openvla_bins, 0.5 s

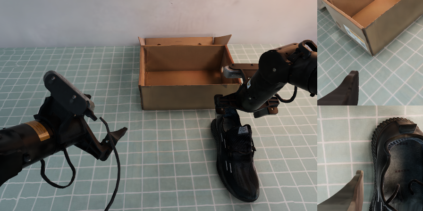R 215 22 543, -1 45 89, 100 0 2, 100. L -115 21 404, 42 -20 88, 75 62 -22, 100. Camera 563, -1 -62 -78

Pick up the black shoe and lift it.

129 146 161 115 130 128 255 128 128 128 128 128 128 255
